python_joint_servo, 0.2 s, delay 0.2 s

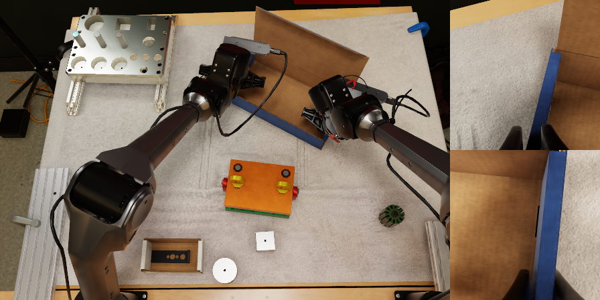R joints 25 104 -63 36 18 46, 394 -161 40, 39 -15 -91, -40 -91 -2, 12. L joints -26 117 -80 11 -11 -7, 527 54 82, 72 -14 -67, -24 -97 -6, 12. Camera 11 33 853, 37 6 -93, 0 -100 -7
right.servo_j([0.431, 1.810, -1.094, 0.631, 0.316, 0.808])
right.gripper.move(0.012)
left.servo_j([-0.453, 2.050, -1.397, 0.199, -0.197, -0.121])
left.gripper.move(0.012)

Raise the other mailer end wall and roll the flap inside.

right.servo_j([0.477, 1.799, -1.080, 0.646, 0.255, 0.678])
right.gripper.move(0.000)
left.servo_j([-0.440, 2.078, -1.450, 0.112, -0.232, -0.178])
left.gripper.move(0.000)
